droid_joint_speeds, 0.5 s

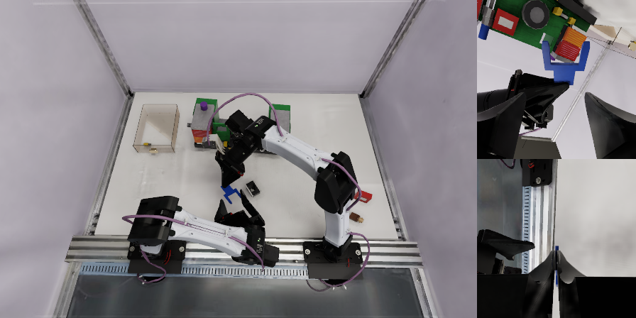R joints 47 112 100 -60 -51 -24, 182 70 182, -44 68 -59, 83 5 -55, 4. L joints -98 104 73 -79 -59 37, 124 40 174, 87 7 -48, -31 85 -44, 70. Camera -173 12 956, 50 1 -87, 2 -100 -1

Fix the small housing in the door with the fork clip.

[0.00, 0.00, 0.00, 0.00, 0.00, 0.01, 1.00, 0.01, 0.00, 0.00, 0.00, 0.00, 0.00, 0.21]
